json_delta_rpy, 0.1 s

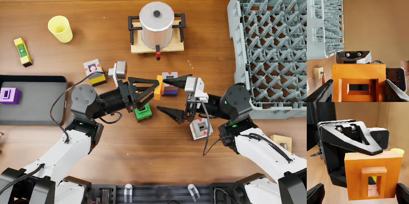R 263 -3 237, 25 97 -1, 97 -25 -2, 78. L 281 24 246, 32 -95 1, -1 1 100, 52. Camera 33 24 898, 30 0 -95, -1 -100 -1

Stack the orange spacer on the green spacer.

{"right": {"position": {"x": -0.2, "y": -0.4, "z": 0.3}, "rotation": {"roll": 0.0, "pitch": -0.2, "yaw": 0.0}}, "left": {"position": {"x": -0.4, "y": -0.4, "z": -0.2}, "rotation": {"roll": 0.0, "pitch": -0.1, "yaw": -0.3}, "grip": 0.44}}
